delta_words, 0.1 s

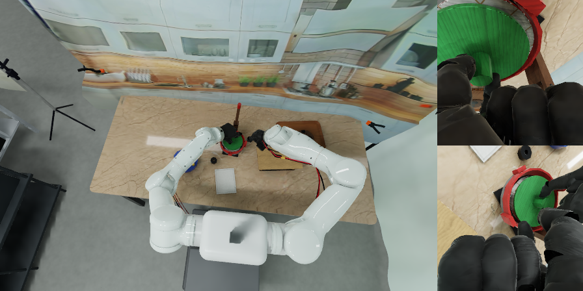R 178 1110 518, -85 52 4, -49 -78 -38, 17, tips -24 -119 186, -8 -148 196, -24 -119 108, -11 -113 98, 0 -120 88. L 102 1198 564, 20 97 -13, 56 -1 83, 20, tips -38 137 200, -30 159 192, -32 128 106, -16 126 95, -5 130 83. Camera 1332, 1 92 40, 100 -1 0

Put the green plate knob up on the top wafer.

R right 0 tipaway 0 open 3t501499500i500500500 L right 0 close 12t500500500i500501500
